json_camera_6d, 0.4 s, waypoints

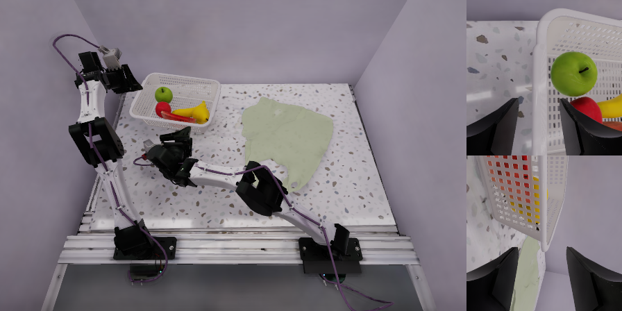R -172 -78 888, -6 -72 69, 3 -69 -72, 53. L -415 -290 992, 31 -38 87, 94 -3 -34, 45. Camera 850, 0 -50 -87
{"right": {"position": [-0.172, -0.078, 0.888], "rotation": [-0.997, 0.023, -0.069, 0.034, -0.692, -0.721], "gripper": 0.053}, "left": {"position": [-0.415, -0.290, 0.992], "rotation": [-0.157, -0.925, -0.347, 0.939, -0.030, -0.344], "gripper": 0.045}}

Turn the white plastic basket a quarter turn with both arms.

{"right": {"position": [-0.169, -0.098, 0.903], "rotation": [-0.999, 0.006, -0.053, 0.034, -0.696, -0.717], "gripper": 0.052}, "left": {"position": [-0.408, -0.278, 1.006], "rotation": [-0.157, -0.923, -0.352, 0.938, -0.028, -0.345], "gripper": 0.044}}
